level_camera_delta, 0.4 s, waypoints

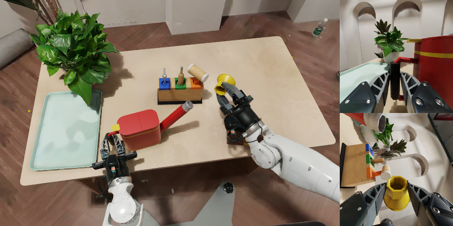R 184 633 445, -54 -14 83, 24 -97 0, 42. L -210 735 307, -29 0 96, 96 0 29, 19. Camera 817, 0 88 48, 100 0 0

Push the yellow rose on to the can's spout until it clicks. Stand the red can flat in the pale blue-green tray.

R460479478541519472458 L500500500500500500481
